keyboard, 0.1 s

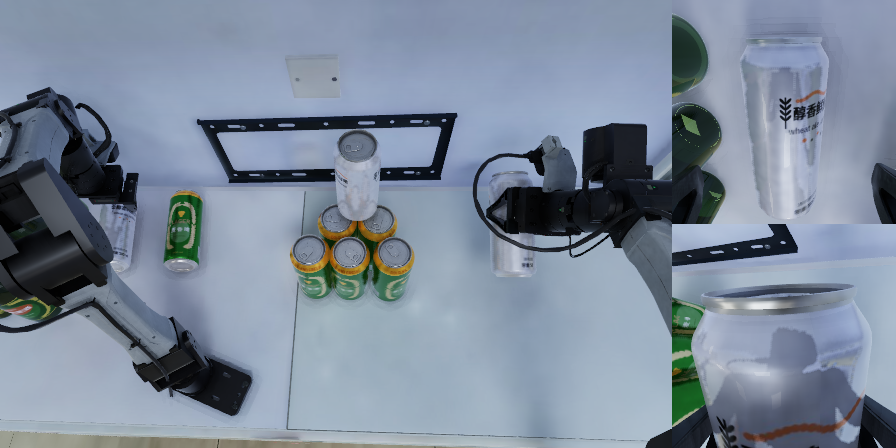R 253 609 334, -36 82 44, 93 34 11, 67. L -472 680 408, -18 98 -2, 98 18 11, 98. Camera 787, -4 88 47, 100 5 0

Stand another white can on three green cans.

R> a9 r12 s3 i3 q2 j2 x41
